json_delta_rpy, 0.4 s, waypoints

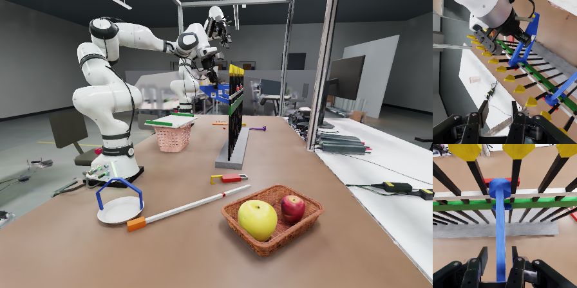R 377 -74 394, 35 -2 -94, -6 -100 0, 40. L 425 123 653, 37 -60 -71, -37 60 -71, 39. Camera 556 -1301 454, -14 94 -32, 99 14 0

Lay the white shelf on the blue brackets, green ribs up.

{"right": {"position": {"x": -30.6, "y": 2.3, "z": 83.1}, "rotation": {"roll": -0.1, "pitch": 0.1, "yaw": 0.2}}, "left": {"position": {"x": -0.3, "y": 0.1, "z": 0.0}, "rotation": {"roll": 0.0, "pitch": 0.0, "yaw": -0.1}}}
